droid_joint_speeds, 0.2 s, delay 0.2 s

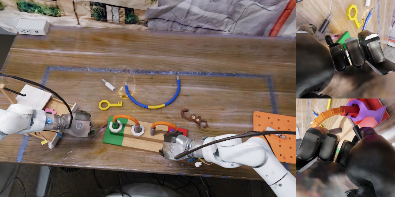R joints -51 -58 -18 -129 -78 54 14, 392 -96 90, 43 -4 -90, -8 -100 0, 10, tips 3 -151 240, 1 -170 240, 9 -146 145, 33 -145 138, 48 -147 128. L joints 48 67 19 -102 104 -53 29, 464 263 46, 48 10 -87, 20 -98 0, 26, tips -36 151 231, -35 185 230, -13 155 133, 7 158 128, 24 168 121. Camera -8 -32 1105, 51 4 -86, 8 -100 0

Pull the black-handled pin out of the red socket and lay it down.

[-0.19, -0.19, 0.38, -0.16, 0.42, -0.16, 0.28, 1.00, 0.000, 0.000, 0.000, 0.000, 0.000, 0.000, 0.000, 0.000, 0.000, 0.000, 0.000, 0.000, 0.000, 0.000, 0.000, 0.00, 0.00, 0.00, 0.00, 0.00, 0.00, 0.00, 0.70, 0.000, 0.000, 0.000, 0.000, 0.000, 0.000, 0.000, 0.000, 0.000, 0.000, 0.000, 0.000, 0.000, 0.000, 0.000]
